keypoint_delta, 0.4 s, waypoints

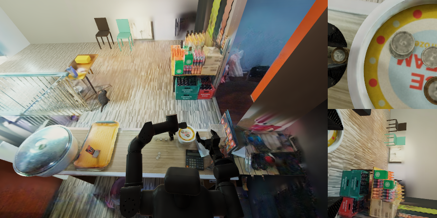R 288 930 517, -13 25 96, 99 -1 14, 105. L 37 1108 548, 1 100 -1, 16 -1 -99, 29. Camera 1149, -2 78 62, 100 3 0

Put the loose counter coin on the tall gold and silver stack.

L499505499499501506500500497
